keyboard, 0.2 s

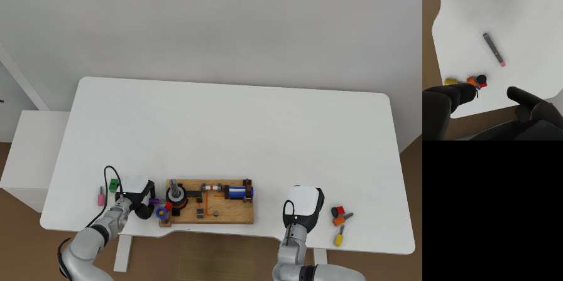R 260 1022 314, 40 87 31, -9 -30 95, 37, tips -10 85 193, -12 139 197, -17 98 120, -37 101 116, -58 103 121. L -195 1177 375, 27 96 5, 11 -8 99, 18, tips -6 87 196, -5 120 199, 5 92 124, 26 97 121, 46 101 126. Camera 1193, 0 89 45, 100 0 0

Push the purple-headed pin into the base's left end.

R> z3 L> d5 x18
